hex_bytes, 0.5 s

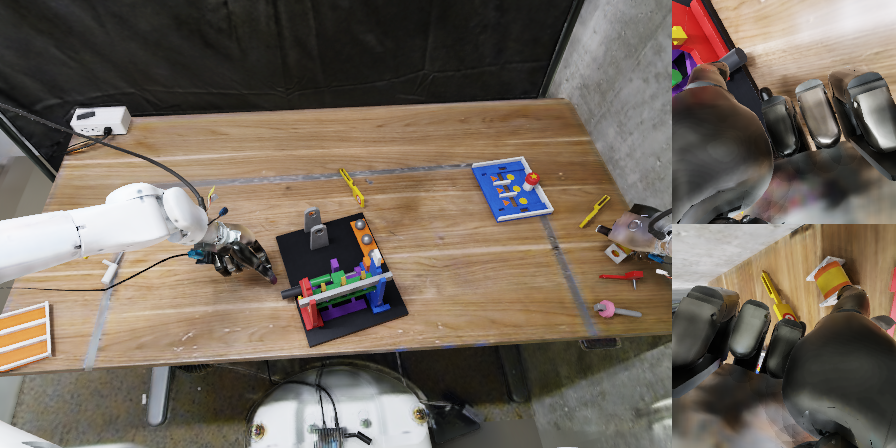R 633 799 482, 50 81 30, 52 0 -85, 51, tips -23 -135 241, -22 -198 242, 3 -143 142, 23 -147 143, 40 -148 124. L -138 806 402, 52 67 -53, -30 72 62, 40, tips -46 142 233, -45 191 233, -19 151 138, 1 153 133, 18 163 120. Camera 875, 0 83 55, 100 0 0

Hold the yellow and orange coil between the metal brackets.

82D8188BA7FF8277FA6E58008008008008008008008008008008008008008008008008008008008008008D3800800800800800800800800800800800800800800800
